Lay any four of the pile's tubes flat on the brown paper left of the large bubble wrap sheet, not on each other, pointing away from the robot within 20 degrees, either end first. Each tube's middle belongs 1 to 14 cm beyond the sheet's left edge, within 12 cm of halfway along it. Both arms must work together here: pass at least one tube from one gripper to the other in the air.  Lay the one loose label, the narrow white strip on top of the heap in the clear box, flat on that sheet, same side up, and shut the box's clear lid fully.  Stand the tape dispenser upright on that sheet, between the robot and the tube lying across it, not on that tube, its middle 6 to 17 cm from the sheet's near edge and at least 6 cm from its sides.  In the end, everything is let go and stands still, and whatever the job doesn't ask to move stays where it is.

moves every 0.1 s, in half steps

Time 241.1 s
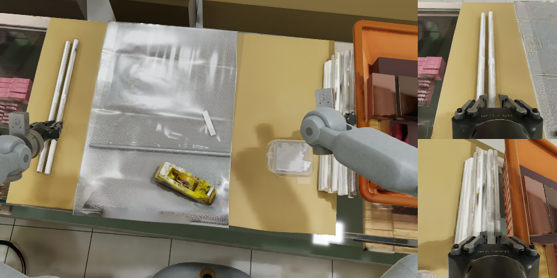C571 R599773362547578541587452490013e613665275 L385788366504579562600501493024e371649272

R496492501 L502486500
R492486503e488476504 L502492498
R490482503e485472506 L502494498
R491480505 L502492500
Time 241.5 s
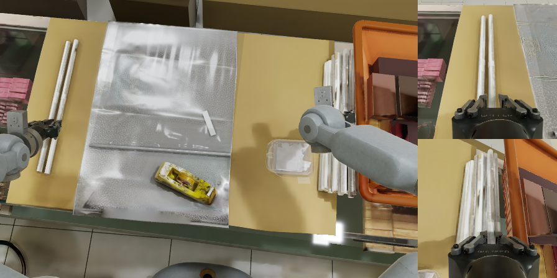C571 R597771363547578541587452490013e612662275 L385786366504579562600501493024e371648271

R494486503 L502494500
R494486501 L502494500
R494486501 L502496500
R492486503e486476504 L502496498
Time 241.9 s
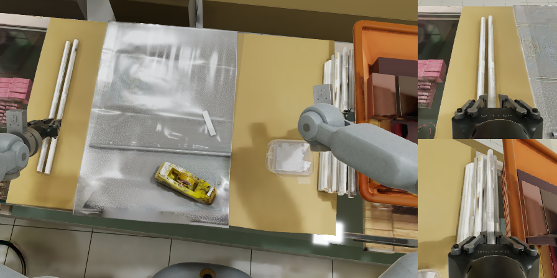C571 R596769363547578540587452490013e611660276 L386785366504579562600501493024e372647271

R492488503e484474504 L502496498
R496486503 L502496500
R498494500
L502494500500500500536
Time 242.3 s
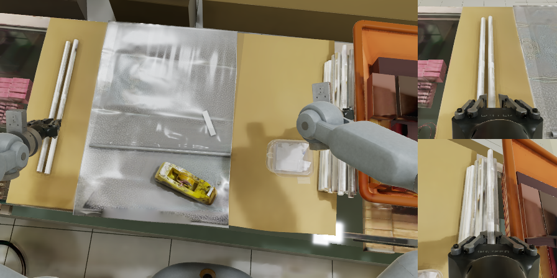C571 R596767363547578541587452490013e609657276 L386785366504579562600501493029e372646271

L500490500500500500536
Re488482504 L500490500500500500526
Re486480504 L502490498500500500509
R502496502 L502490498
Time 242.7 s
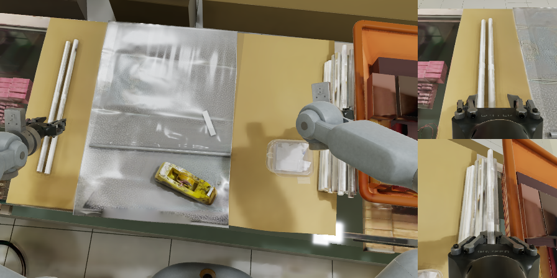C571 R596767363547578541587452490013e608655277 L386783366504578562600501493059e372645270

L502490498
L502490500
L502492500
L502496500
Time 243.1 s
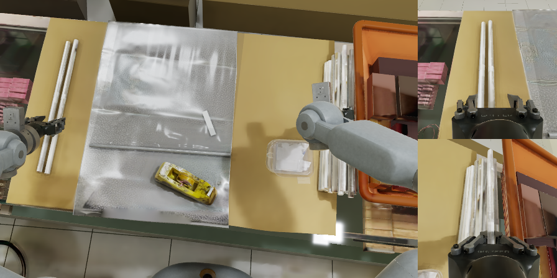C571 R596767363547578541587452490013e608655277 L386781366504578562600501493060e372644269

Re490488503
Re492488503
hold
hold
